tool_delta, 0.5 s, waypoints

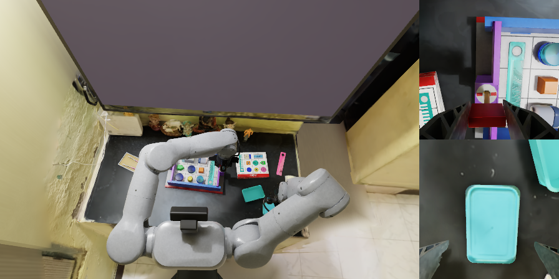R 355 1224 286, 0 100 0, 8 0 100, 81. L 90 1161 478, -1 100 -3, -100 0 8, 31. Camera 1285, 2 88 48, 100 -2 0

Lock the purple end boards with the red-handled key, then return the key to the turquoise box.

R500500500500500500501 L499499512500500500489
